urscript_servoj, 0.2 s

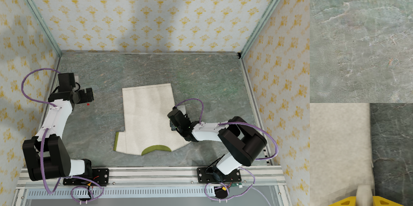R joints 42 92 31 5 24 30, 282 -129 18, 64 6 -76, 10 -99 1, 12. L joints 10 80 56 -31 -4 -3, 353 359 146, 55 14 -82, 21 -98 -3, 93. Camera -135 22 987, 47 -3 -88, -2 -100 3
servoj([0.7378, 1.6068, 0.5383, 0.0903, 0.4128, 0.5164]) # right
rq_move(223) # right
servoj([0.1777, 1.4010, 0.9788, -0.5497, -0.0775, -0.0547]) # left
rq_move(0) # left

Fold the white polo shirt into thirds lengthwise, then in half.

rq_move(255) # right
